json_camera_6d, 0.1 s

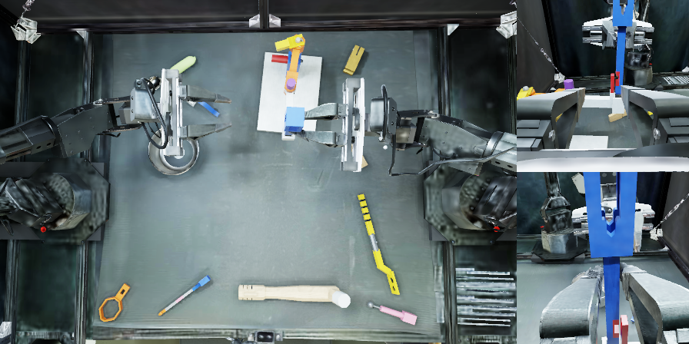R 61 -78 592, -100 -3 2, 3 -100 2, 12. L -59 -106 633, 100 -1 -5, 0 100 -2, 35. Camera 855, -2 -8 -100
{"right": {"position": [0.061, -0.078, 0.592], "rotation": [-0.019, -0.022, -1.000, 0.034, -0.999, 0.022], "gripper": 0.012}, "left": {"position": [-0.059, -0.106, 0.633], "rotation": [-0.052, -0.020, -0.998, 0.004, 1.000, -0.021], "gripper": 0.035}}

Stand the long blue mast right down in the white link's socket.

{"right": {"position": [0.062, -0.078, 0.595], "rotation": [-0.021, -0.029, -0.999, 0.035, -0.999, 0.028], "gripper": 0.000}, "left": {"position": [-0.059, -0.106, 0.633], "rotation": [-0.050, -0.021, -0.999, 0.005, 1.000, -0.021], "gripper": 0.034}}
